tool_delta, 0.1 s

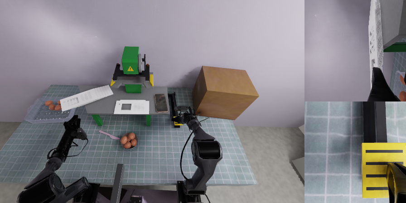R 223 808 485, -1 88 47, 100 0 2, 0. L -433 680 405, 3 -1 100, -2 100 1, 32. Camera 893, 2 78 63, 100 -3 0

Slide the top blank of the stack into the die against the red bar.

R500500500500500500500 L421503513499490499501
